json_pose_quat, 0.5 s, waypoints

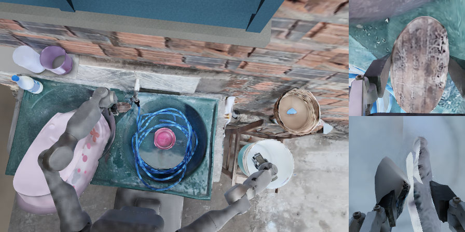R 398 -770 -256, 15 -18 -97, 60 -76 23, 41. L 625 221 -1, 0 0 -100, 98 19 0, 63. Camera 418 -153 1349, 14 1 -99, 12 -99 0
{"right": {"position": [0.398, -0.770, -0.256], "rotation": [0.110, 0.938, 0.326, 0.041], "gripper": 0.041}, "left": {"position": [0.625, 0.221, -0.001], "rotation": [0.001, -0.637, -0.771, 0.000], "gripper": 0.063}}

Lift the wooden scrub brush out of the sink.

{"right": {"position": [0.399, -0.769, -0.257], "rotation": [0.109, 0.937, 0.329, 0.040], "gripper": 0.075}, "left": {"position": [0.625, 0.219, -0.001], "rotation": [-0.003, -0.638, -0.770, -0.001], "gripper": 0.022}}
